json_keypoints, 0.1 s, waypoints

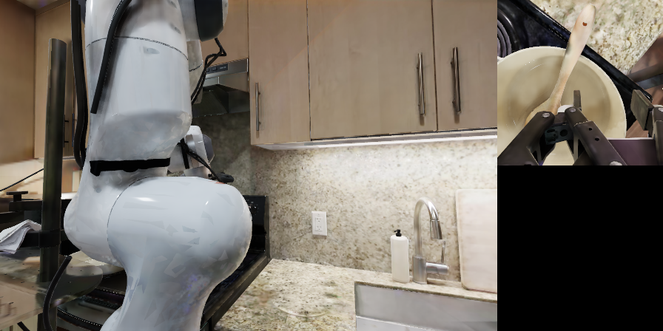R 306 426 273, 24 -1 -97, -35 -93 -7, 54. Camera -81 -308 460, 60 80 3, 80 -60 -2
{"arm": {"points": [276.4, 427.9, 389.0, 318.6, 460.6, 275.4, 292.5, 391.7, 269.9]}}

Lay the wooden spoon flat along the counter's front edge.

{"arm": {"points": [316.2, 503.3, 384.7, 370.9, 508.8, 271.9, 326.6, 449.9, 271.5]}}
